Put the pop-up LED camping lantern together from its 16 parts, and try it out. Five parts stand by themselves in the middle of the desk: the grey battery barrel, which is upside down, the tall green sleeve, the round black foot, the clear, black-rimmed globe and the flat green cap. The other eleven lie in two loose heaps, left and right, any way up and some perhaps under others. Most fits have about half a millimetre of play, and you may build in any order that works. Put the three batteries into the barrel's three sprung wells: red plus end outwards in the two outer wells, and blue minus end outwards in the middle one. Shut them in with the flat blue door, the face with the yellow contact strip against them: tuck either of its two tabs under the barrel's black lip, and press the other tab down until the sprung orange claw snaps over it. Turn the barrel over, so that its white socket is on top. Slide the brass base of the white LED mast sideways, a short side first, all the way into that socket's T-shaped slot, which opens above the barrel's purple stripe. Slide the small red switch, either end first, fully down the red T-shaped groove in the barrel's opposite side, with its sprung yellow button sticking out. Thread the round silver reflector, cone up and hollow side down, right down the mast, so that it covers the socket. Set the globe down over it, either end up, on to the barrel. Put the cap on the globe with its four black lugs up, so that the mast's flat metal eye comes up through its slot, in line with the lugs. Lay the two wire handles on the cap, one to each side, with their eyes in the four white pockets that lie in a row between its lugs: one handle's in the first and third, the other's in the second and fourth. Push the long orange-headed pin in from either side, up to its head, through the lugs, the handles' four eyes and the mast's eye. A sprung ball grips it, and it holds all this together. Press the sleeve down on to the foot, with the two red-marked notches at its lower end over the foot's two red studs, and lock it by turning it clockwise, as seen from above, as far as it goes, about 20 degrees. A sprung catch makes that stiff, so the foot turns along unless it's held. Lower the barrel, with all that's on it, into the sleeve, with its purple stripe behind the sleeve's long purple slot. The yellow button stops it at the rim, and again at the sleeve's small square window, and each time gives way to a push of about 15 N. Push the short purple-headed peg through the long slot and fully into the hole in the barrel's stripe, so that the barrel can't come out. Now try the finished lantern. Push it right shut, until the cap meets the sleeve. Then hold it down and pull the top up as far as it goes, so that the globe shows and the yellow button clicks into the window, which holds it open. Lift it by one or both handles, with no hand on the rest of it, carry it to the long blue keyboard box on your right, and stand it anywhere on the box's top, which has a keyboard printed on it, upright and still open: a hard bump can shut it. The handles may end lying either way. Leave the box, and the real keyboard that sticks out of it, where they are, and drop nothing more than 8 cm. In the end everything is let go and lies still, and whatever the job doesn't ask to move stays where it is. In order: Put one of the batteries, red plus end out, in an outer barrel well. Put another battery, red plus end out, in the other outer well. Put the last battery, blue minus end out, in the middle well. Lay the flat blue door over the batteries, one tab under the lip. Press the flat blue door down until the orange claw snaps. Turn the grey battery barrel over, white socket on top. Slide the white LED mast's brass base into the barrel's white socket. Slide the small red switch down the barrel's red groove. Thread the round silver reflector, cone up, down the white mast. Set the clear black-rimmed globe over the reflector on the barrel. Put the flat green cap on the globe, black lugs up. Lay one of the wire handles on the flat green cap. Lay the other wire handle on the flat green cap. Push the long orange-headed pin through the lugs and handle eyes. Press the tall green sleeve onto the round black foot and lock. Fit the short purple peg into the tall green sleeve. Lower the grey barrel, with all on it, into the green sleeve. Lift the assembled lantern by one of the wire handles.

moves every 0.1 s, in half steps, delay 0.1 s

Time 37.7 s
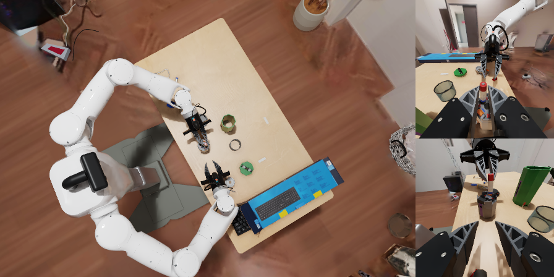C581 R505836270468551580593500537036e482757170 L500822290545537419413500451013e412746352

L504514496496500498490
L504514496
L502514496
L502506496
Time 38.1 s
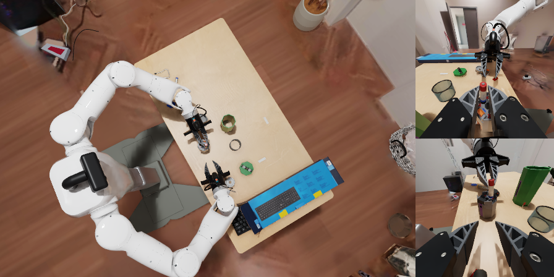C581 R505836270468551580593500537036e482757170 L501824290546535418413500451013e412749351

hold
hold
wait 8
L500502500497498501490
L500504500495498502490
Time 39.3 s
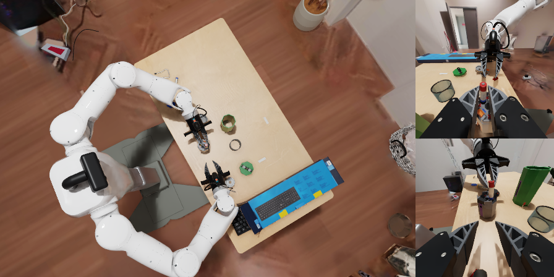C581 R505836270468551580593500537036e482757170 L501825289546534418413500451013e413750351

L499508502
L502508501
L500506500
hold
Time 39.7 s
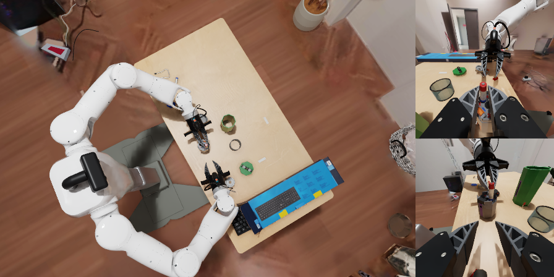C581 R505836270468551580593500537036e482757170 L501826290546533418413498451013e413751351

L500504500
hold
L500504500
hold
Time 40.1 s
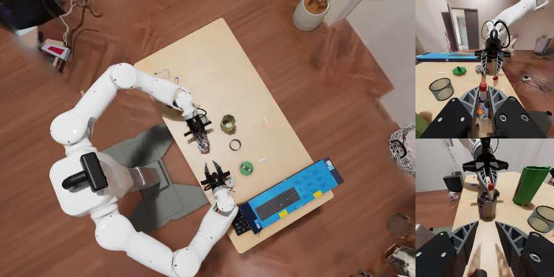C581 R505836270468551580593500537036e482757170 L501827289546533418413498451013e413752350

L500506500
L500508500
L500506500
hold
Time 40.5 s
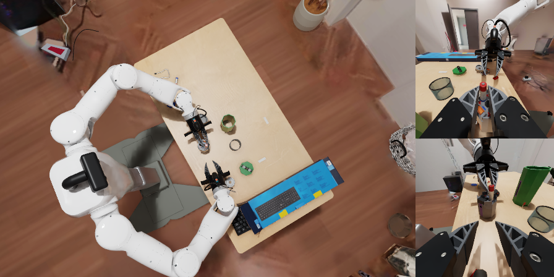C581 R505836270468551580593500537036e482757170 L501828290546533418413498451013e413752350

hold
hold
L500506500
L500512500
L500514500
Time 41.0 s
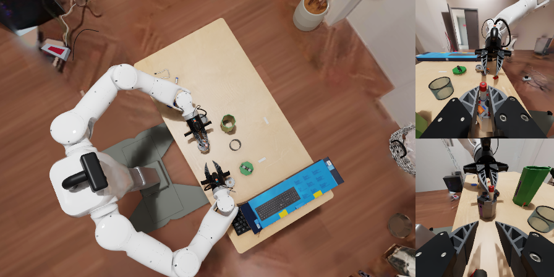C581 R505836270468551580593500537036e482757170 L501829290546533418413498451013e413753350

L500514500
L500516500
L500514500
L500508500
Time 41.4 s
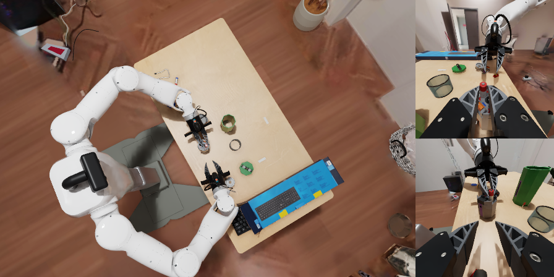C581 R505836270468551580593500537036e482757170 L501831290546533418413498451013e414755349

hold
hold
hold
L500500500500500500514
L500500500500500500512
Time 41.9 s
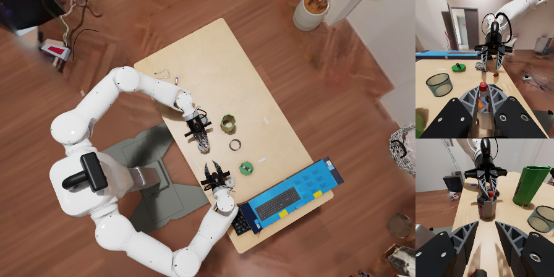C581 R505836270468551580593500537036e482757170 L501832290546533418413498451014e414755348

L500500500500500500510
hold
L498472504503500499500
L496444509504502500500
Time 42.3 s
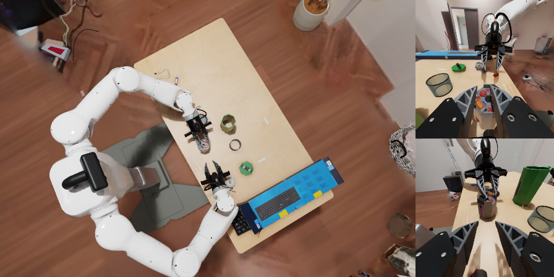C581 R505836270468551580593500537036e482757170 L501832290546533418413498451024e414755348

L484456537519506503500
L470488559531510504500
L480500544521506504500
L480502544521506504500e480478513
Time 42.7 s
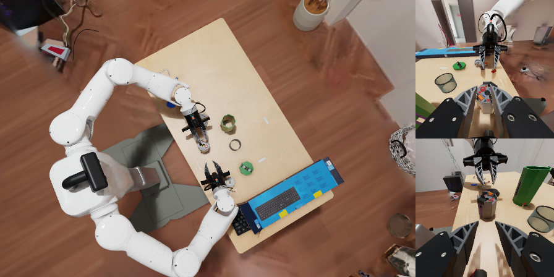C581 R505836270468551580593500537036e482757170 L497826296541545421411502455024e410745353

L468510555529508505500e475472514
L482498545519504503500
L480500544521506504500
L470510556530510506500
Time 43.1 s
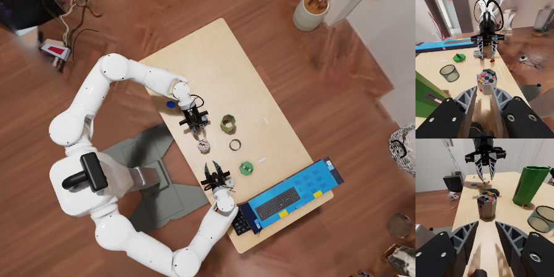C581 R505836270468551580593500537036e482757170 L493827304536558427409506460024e407740355

L482502545521506502500
L480502544521506504500
L467510557529508505500
L480502544521506504500e481484506
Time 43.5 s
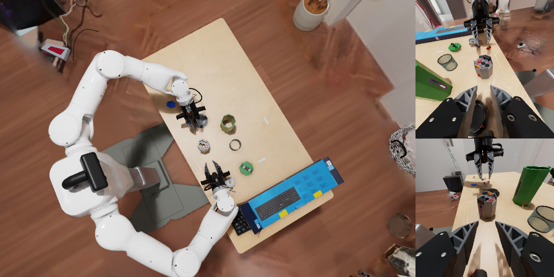C581 R505836270468551580593500537036e482757170 L487829314530571436406509467024e405735356

L479500543521506504500e481488506
L470506555529508505500
L479502541519506503500
L479502541519506503500
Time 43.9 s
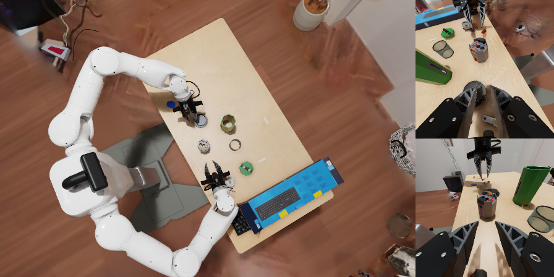C581 R505836270468551580593500537036e482757170 L482830323524582447404511473024e402731357

L469510558529508505500
L479502543521506504500
L479502541521506504500
L469508558530510506500
